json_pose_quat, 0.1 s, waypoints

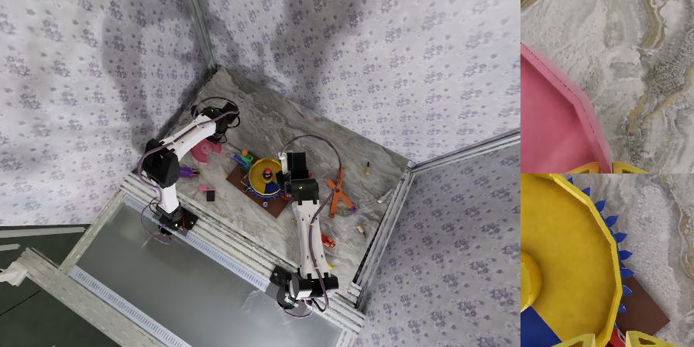R 366 -49 181, 28 25 -93, 68 -74 1, 12. L 394 336 74, 2 40 -92, 100 -4 1, 3. Camera 168 -44 942, 20 11 -97, 50 -87 0
{"right": {"position": [0.366, -0.049, 0.181], "rotation": [0.064, -0.914, -0.358, -0.181], "gripper": 0.012}, "left": {"position": [0.394, 0.336, 0.074], "rotation": [0.140, -0.704, -0.679, -0.152], "gripper": 0.003}}

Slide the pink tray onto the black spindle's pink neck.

{"right": {"position": [0.364, -0.057, 0.188], "rotation": [0.129, -0.915, -0.343, -0.170]}, "left": {"position": [0.373, 0.313, 0.097], "rotation": [0.140, -0.704, -0.680, -0.150], "gripper": 0.000}}
